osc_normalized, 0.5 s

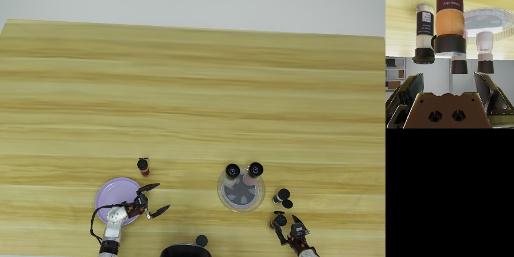R 206 -339 145, 85 28 -44, -31 95 0, 63. L 265 100 165, 50 -86 -11, 86 50 0, 78. Camera 21 -2 1218, 44 0 -90, 5 -100 2

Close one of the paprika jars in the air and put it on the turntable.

[0.022, 0.006, -0.219, 0.005, 0.000, -0.006, -0.64, 0.000, 0.000, 0.000, 0.000, 0.000, 0.000, -0.98]
